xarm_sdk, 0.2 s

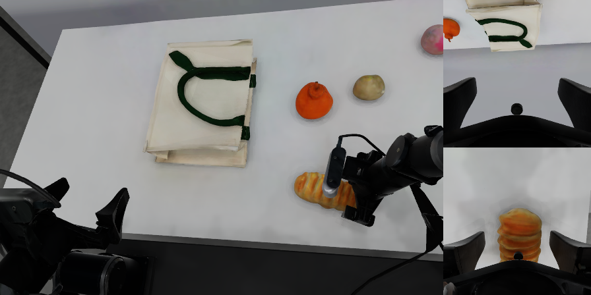R 203 -129 32, 4 22 -97, -96 26 2, 89. L 111 291 301, 87 -11 -49, 13 99 0, 99. Camera -4 1 726, 40 21 -89, 9 -98 -18
right.set_servo_cartesian([203.3, -129.1, 31.9, 178.9, 13.1, -105.6])
right.set_gripper_position(765)
left.set_servo_cartesian([111.0, 291.5, 300.7, -179.6, 60.8, 173.1])
left.set_gripper_position(850)

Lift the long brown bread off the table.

right.set_servo_cartesian([200.6, -129.2, 24.6, 178.7, 12.9, -105.5])
right.set_gripper_position(757)
